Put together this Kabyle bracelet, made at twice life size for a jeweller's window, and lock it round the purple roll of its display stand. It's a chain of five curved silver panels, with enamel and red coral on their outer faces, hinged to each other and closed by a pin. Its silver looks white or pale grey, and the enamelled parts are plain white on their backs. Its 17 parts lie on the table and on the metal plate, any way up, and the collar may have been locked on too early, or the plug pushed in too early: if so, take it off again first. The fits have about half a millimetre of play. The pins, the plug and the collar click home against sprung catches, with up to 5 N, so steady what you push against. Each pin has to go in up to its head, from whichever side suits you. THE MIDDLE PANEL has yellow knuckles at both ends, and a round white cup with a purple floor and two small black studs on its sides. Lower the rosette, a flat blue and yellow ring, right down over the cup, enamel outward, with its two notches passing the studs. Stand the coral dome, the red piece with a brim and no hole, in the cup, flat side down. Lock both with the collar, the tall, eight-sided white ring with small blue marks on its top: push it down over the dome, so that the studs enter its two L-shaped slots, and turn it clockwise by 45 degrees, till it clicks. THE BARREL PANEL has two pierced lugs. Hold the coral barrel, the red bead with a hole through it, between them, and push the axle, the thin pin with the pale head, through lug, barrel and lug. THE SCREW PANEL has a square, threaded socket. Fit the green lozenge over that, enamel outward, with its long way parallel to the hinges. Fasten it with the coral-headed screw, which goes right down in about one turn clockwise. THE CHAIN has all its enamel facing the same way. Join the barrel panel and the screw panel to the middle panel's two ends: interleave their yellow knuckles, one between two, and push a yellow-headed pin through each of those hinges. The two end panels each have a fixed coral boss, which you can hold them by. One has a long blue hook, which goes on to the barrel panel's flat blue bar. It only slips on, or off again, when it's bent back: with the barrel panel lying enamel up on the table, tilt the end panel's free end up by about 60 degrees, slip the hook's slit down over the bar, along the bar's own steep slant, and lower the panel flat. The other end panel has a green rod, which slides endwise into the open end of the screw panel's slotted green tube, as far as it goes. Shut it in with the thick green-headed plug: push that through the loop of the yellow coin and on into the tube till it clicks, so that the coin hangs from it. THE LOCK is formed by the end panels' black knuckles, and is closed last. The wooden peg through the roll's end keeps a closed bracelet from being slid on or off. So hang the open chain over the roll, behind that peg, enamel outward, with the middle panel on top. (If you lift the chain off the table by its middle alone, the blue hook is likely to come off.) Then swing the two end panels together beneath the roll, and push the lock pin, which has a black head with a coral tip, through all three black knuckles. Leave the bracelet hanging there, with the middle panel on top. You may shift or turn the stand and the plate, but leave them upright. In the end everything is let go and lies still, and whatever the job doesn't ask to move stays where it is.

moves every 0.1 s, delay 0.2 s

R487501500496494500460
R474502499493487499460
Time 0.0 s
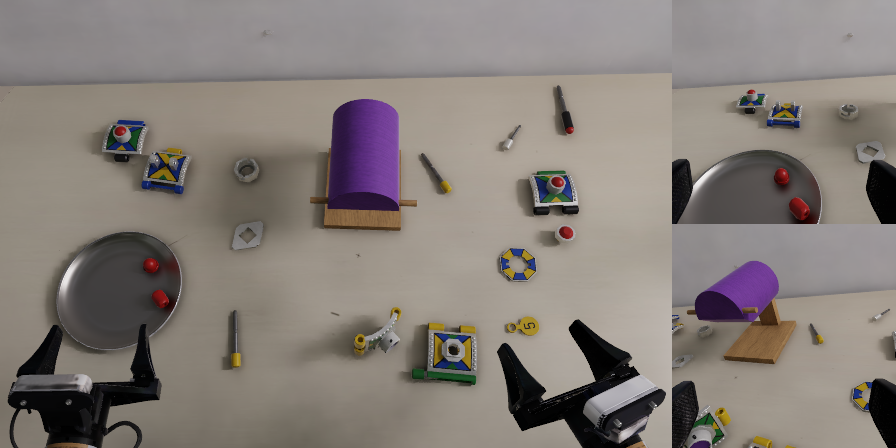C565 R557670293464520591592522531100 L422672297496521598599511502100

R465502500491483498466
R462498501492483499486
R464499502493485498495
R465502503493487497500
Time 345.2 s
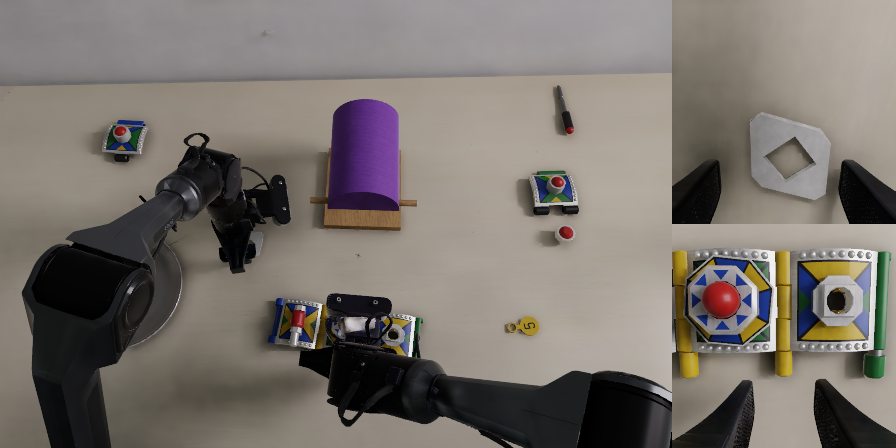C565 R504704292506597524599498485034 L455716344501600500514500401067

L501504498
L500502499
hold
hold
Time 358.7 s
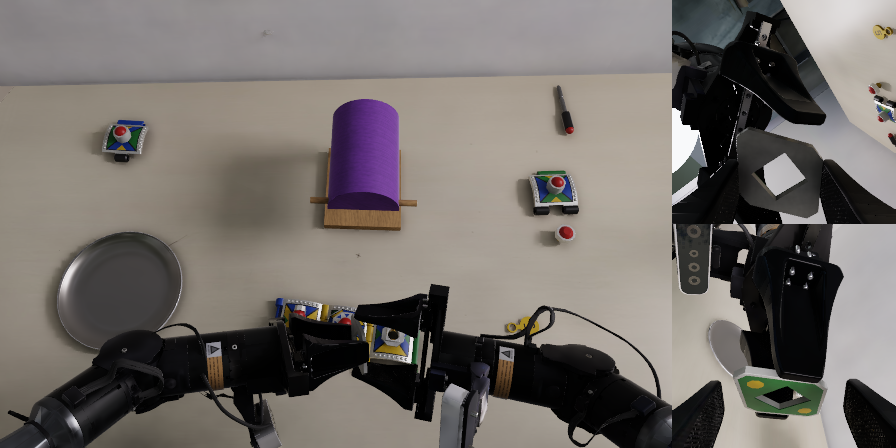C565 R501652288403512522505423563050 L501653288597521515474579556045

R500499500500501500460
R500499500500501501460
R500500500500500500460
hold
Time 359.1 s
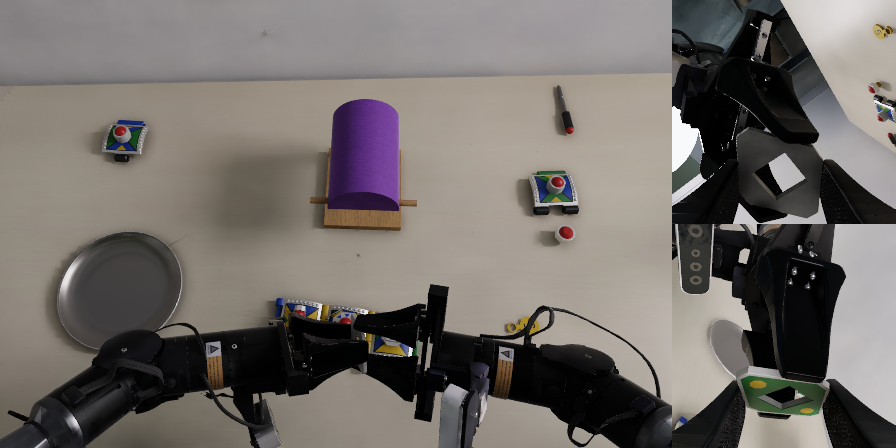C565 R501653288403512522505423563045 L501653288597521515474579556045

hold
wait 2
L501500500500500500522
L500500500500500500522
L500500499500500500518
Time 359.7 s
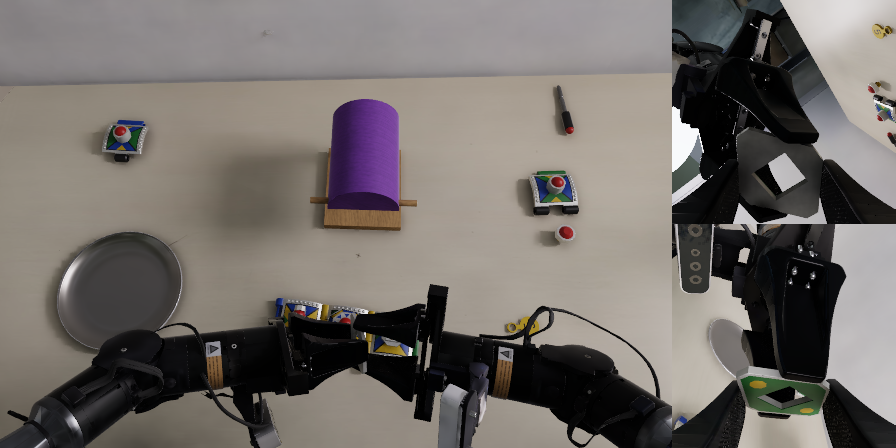C565 R501653288403512523505423563045 L501653288597521515474579556047

hold
hold
hold
hold
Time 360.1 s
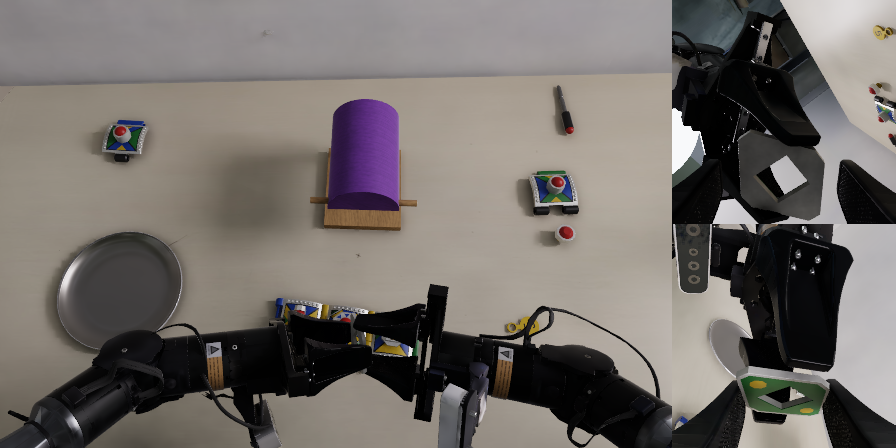C565 R501653288403512523505423564045 L501653288597521515474579556065

L494499500
L487498499
L482496497
L481495495
L487496494
L489496494
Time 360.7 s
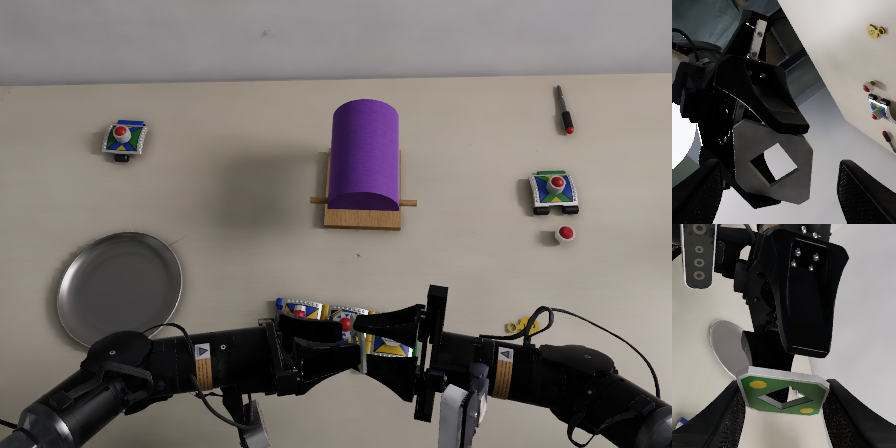C565 R501653287403512522505423564045 L497653288596521516473579555065

L489496495
L489496495
L490496496
L490497496
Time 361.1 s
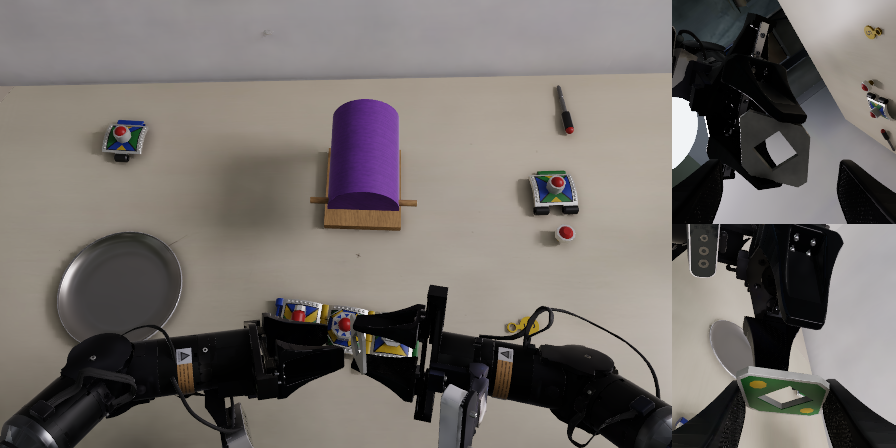C565 R501653287403512522505423564045 L493652287596521516474579555065

L491497496
L491497495
L494497496
L496498496
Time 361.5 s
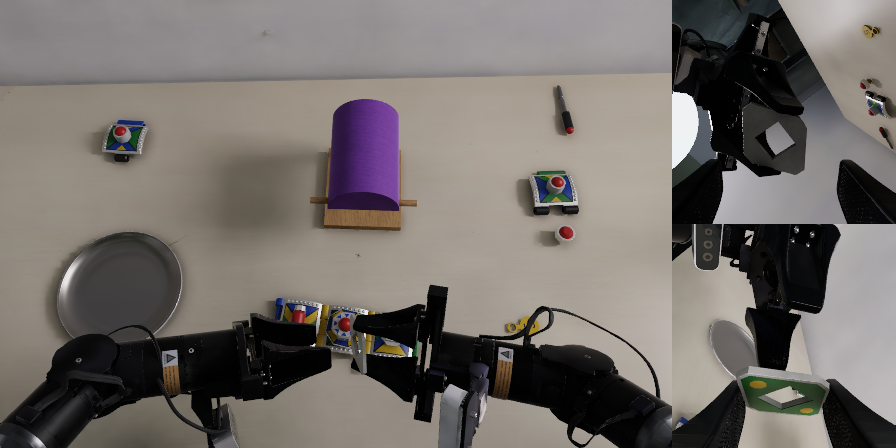C565 R501653287403512522505423564045 L490652287596521516474579555065

L498498497
L499498498
L499499498
L499499498
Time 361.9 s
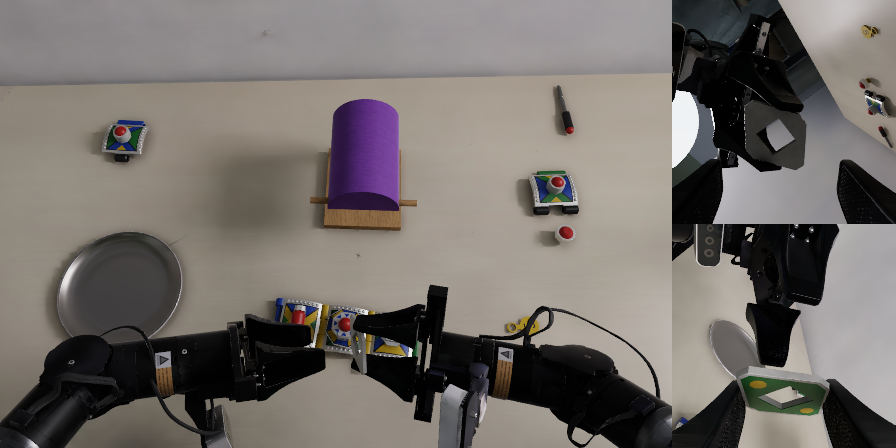C565 R501653287403512522505423564045 L489651286596521516474579555065

L500499498
hold
hold
hold
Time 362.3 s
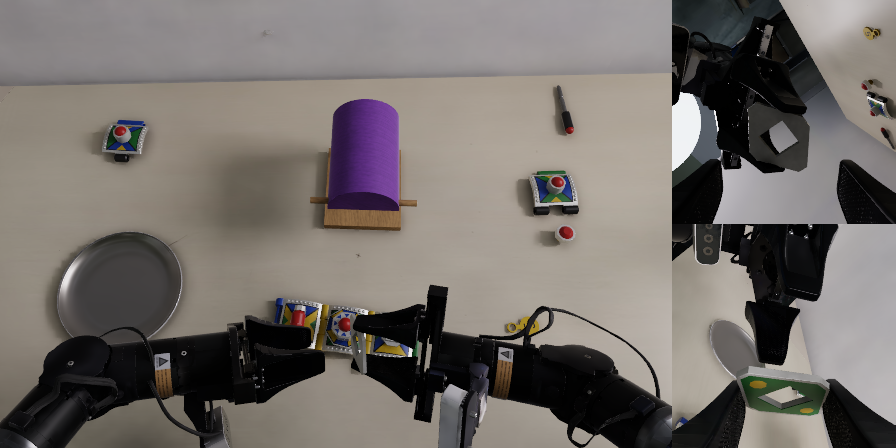C565 R501653287403512522505423564045 L489651286597521515474579556065

R497508513502504495490 L499495515497494498534
R495516526503508489490 L499491529494488496534
R495518528503509488490 L499490532494487495520
R495524531503511485490 L497487540493483494500
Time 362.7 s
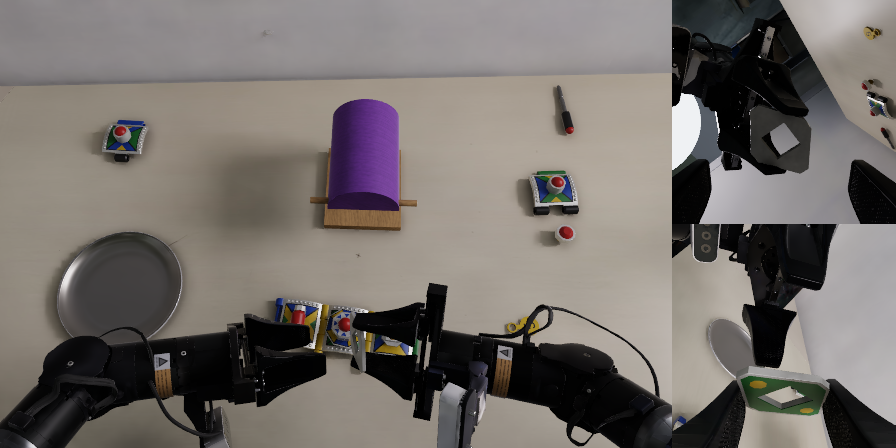C565 R500654290404515525504422562045 L489651287596520517474580554096

R495527533502511483490 L496486546491481493500
R497523528502509486490 L496489539492484494500
R498525528502510484490 L494490541491483494500
R498528528502510482490 L493491544490482493500
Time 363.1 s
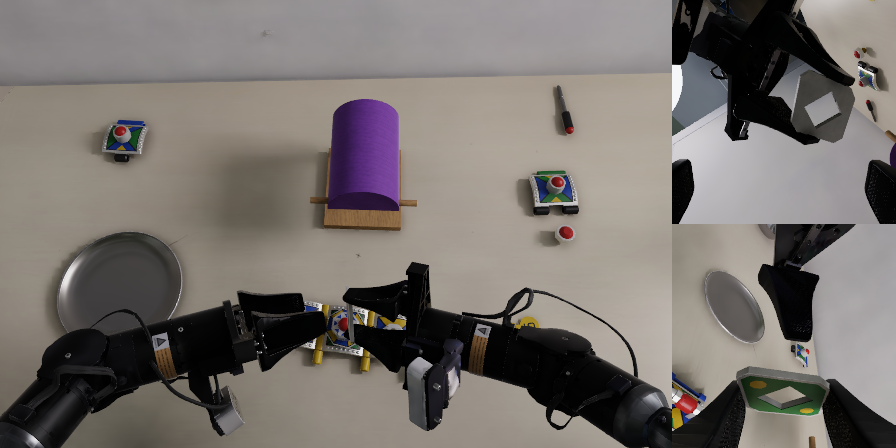C565 R498660300411529535497420560045 L488647298593515533471585543098

R499523522501508485490 L494493536492486495500
R502526522501508483490 L493494538490485494500
R502529522501508481490 L491495541488483493500
R503534523501509477490 L488494546487480491500
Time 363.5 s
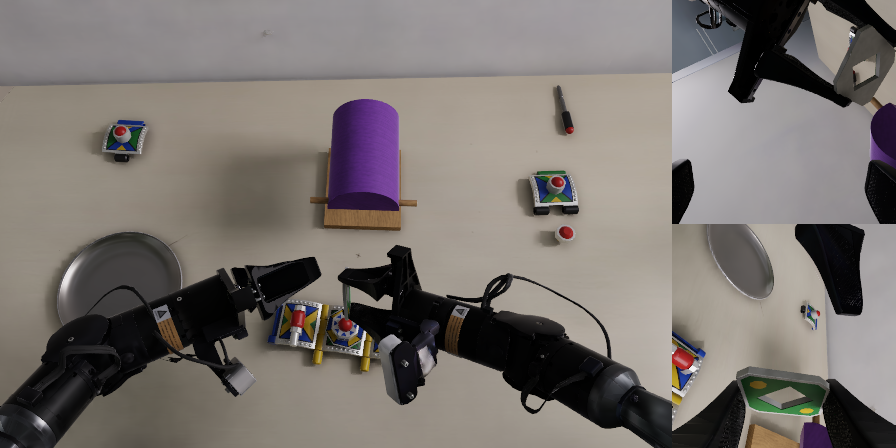C565 R498667307420542543489420559045 L486646308588515545470591530098

R505536522501509475490 L486496547486479491500
R508536518500509475490 L485499545485480491500
R510535515499508475490 L484501543484480490500
R511534511499507474490 L484504540484480490500
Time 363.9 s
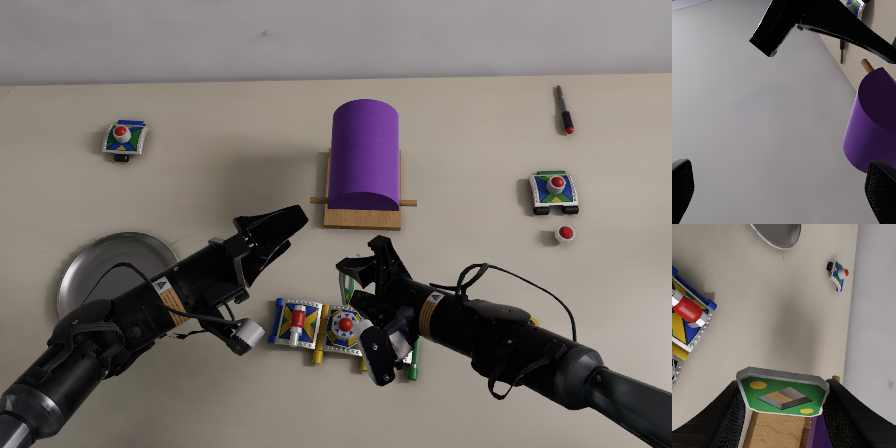C565 R498677315437559550475423559045 L482645321578515561473596510098

R512532508498506474490 L483505538484480490500
R514530504498505473490 L484508535483481490500
R515529501497504473490 L484509533483482490500
R516528497496504473490 L484512531483482489500
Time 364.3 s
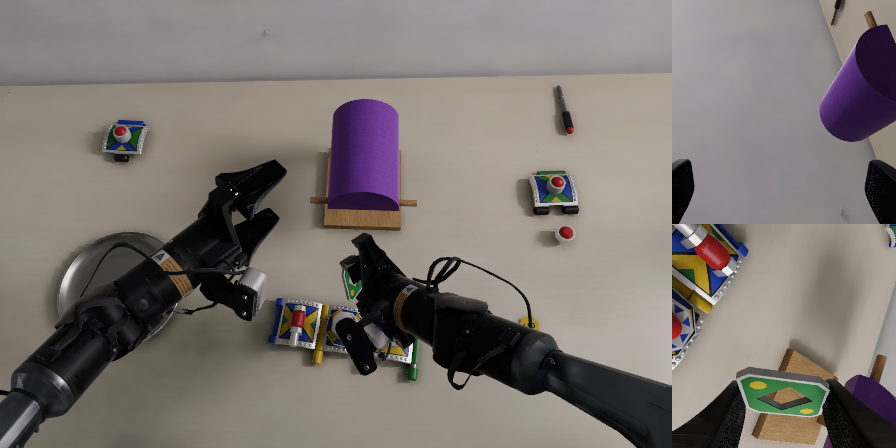C565 R501686318458574552460433563045 L476647333565519574483598489098

R517527494496504473490 L485513529483482489500
R518524490495503473490 L485515526482483489500
R519522488495502473490 L486516523482483489500
R519519485494501473490 L487518520482484489500
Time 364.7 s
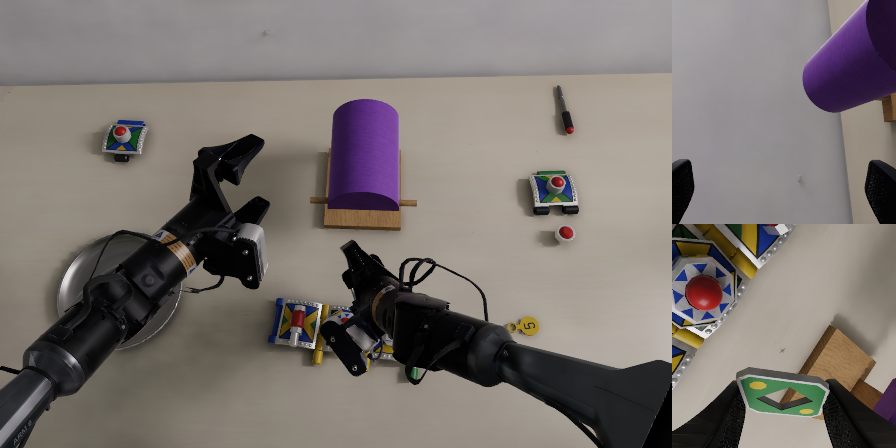C565 R505694318482584550446449567045 L471651341552527581498595469098

R519517483494501473490 L488519518482484490500
R516512486495501480490 L494514513487489492500
R516510485495500481490 L495513510488490493500
R515508485495500482490 L497513509488491493500
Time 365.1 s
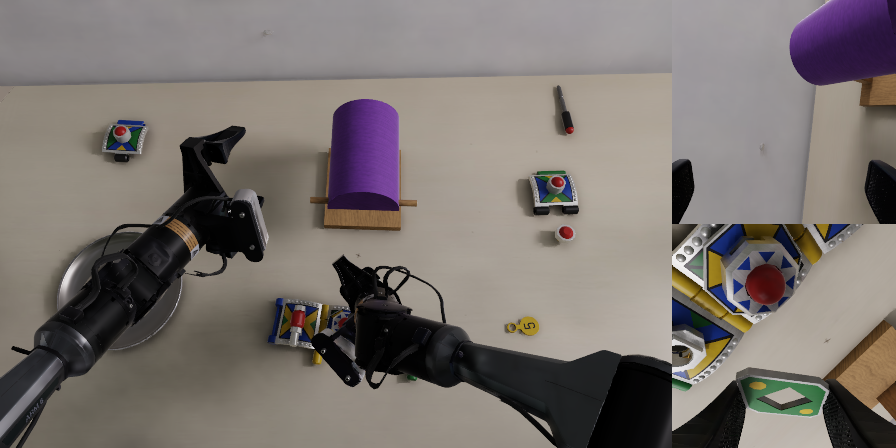C565 R508699314504589546437467570045 L466657346541538583513588454098

R514507485495500482490 L497513509488491493500
R511505488496500487490 L499509507492493495500
R510504489496500489490 L500508505493495496500
R510504489496500489490 L501507504494495496500
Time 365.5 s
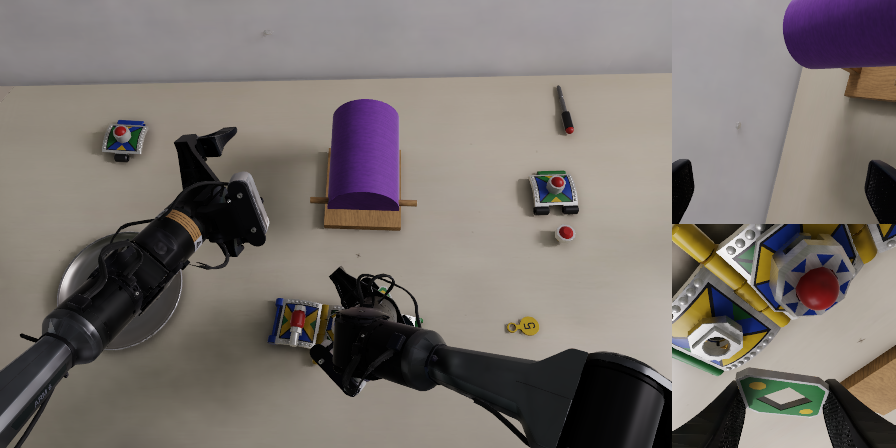C565 R511701311517589542433479571045 L464661347536544582524581446098

R510504487496500488490 L501508504493495496500
R511504487496500488490 L501509504493495496500
R511504487496499488490 L500509505492495496500
R510503489496499489490 L501507504493495496500
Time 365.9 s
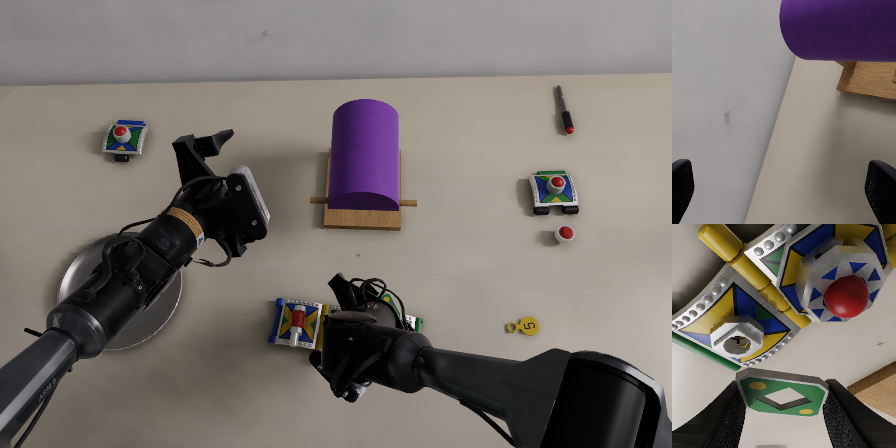C565 R512701308524589540432487572045 L464663348533548581529577443098

R508502491497499491490 L502504504495497497500
R507501493497500494490 L503502503497499498500
R506501494498500495490 L503501503
R506501495498500496490 L503500503
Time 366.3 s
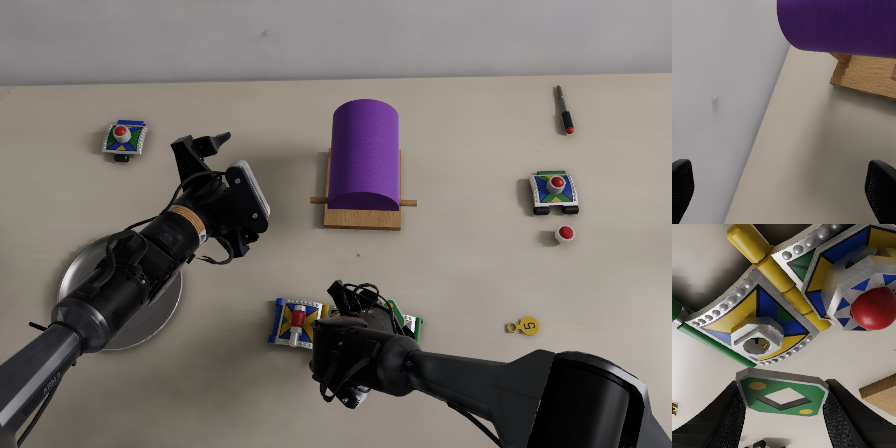C565 R513702307530588538431492572045 L463665348531551580533573440098

R506501495498500496490 L503500503
R505501496499500497490 L503500502
R503501497
R502501498
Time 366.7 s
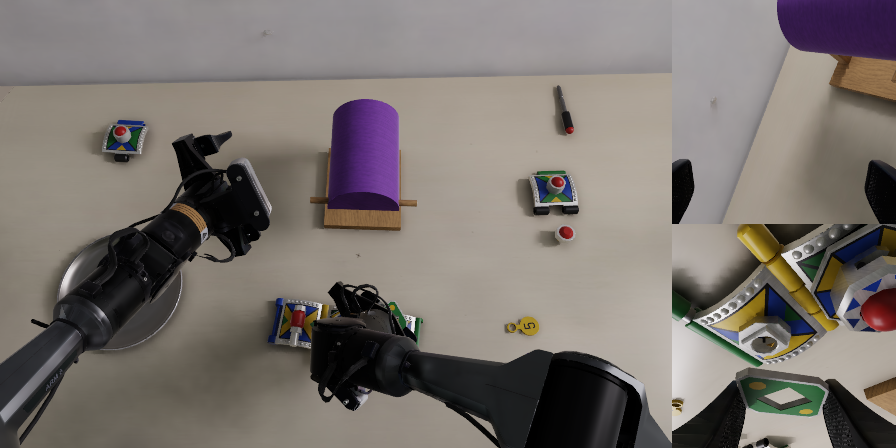C565 R514702306532587537431495572045 L464665349531552580534572440098

R502501499
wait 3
R503511497499500497490 L499508500494496497500
R504521495498500494490 L497516500488491493500
R503519496498500495490 L497522499483488490500
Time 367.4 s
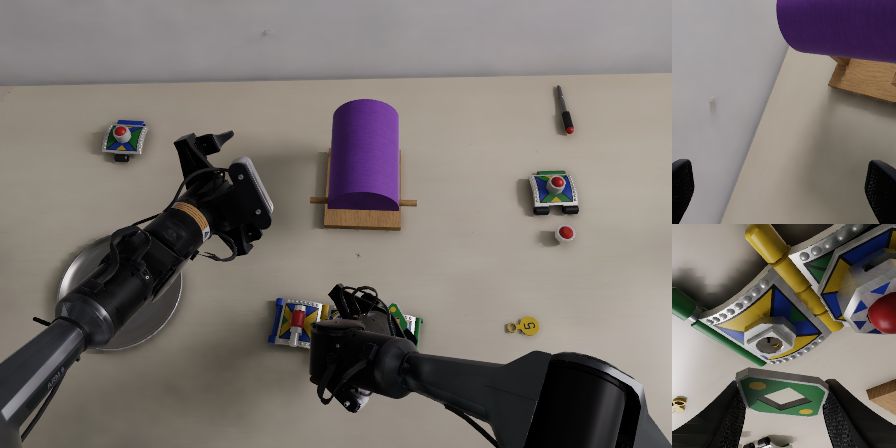C565 R514703306533587536430496572045 L464665349531552579535571439098

R502511498 L498524497481487489500
R500503500 L501524495481488489500
L502524493481488489500
L504523492481488489500
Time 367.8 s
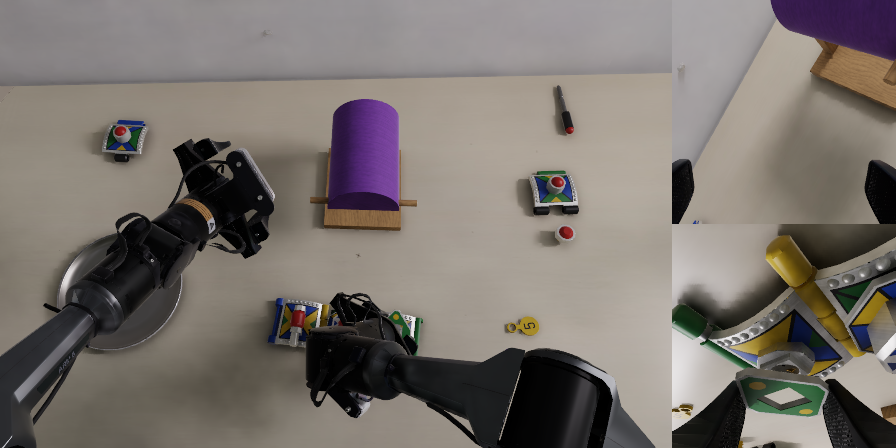C565 R516707304537586535430502572045 L464672348527564572551554433098

L506523490480488489500
L508522488480488489500
L510521487480489489500
L512519485480489488500
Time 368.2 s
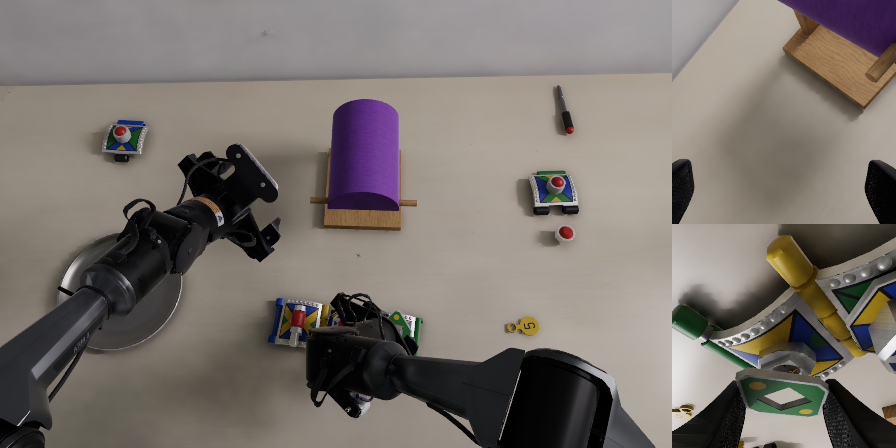C565 R516707304537586535431501572045 L466680345526576560565532431098

L514518484480489488500
L516516483479490488500
L517516482479490489500
L519513481479491489500
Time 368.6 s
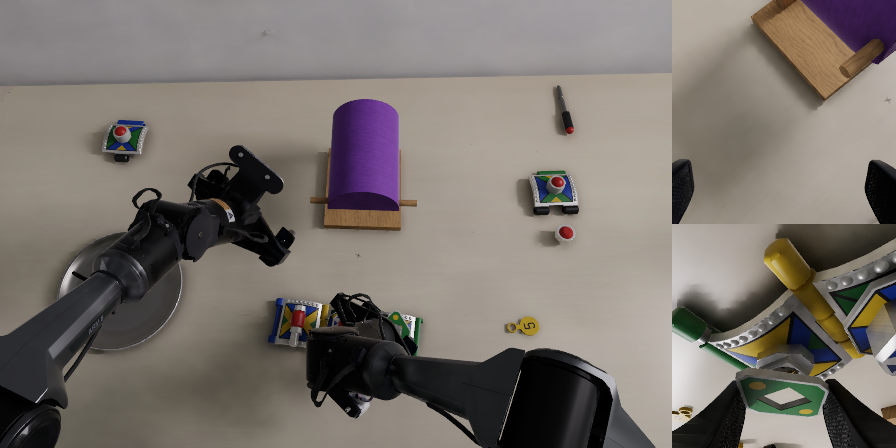C565 R516707304537586535430501572045 L470685341529584545576508436098

L520512480479491488500
L522509479479491488500
L524507479479492488500
L525505479478493488500
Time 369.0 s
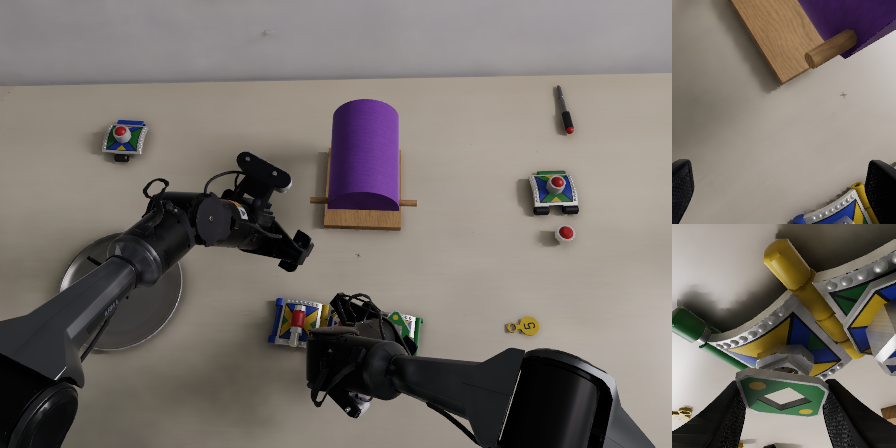C565 R515707304537586535430501572045 L476689335536589528582484445098

L526503479478493488500
L527500478478494488500
L527498478478494487500
L526495479479495488500
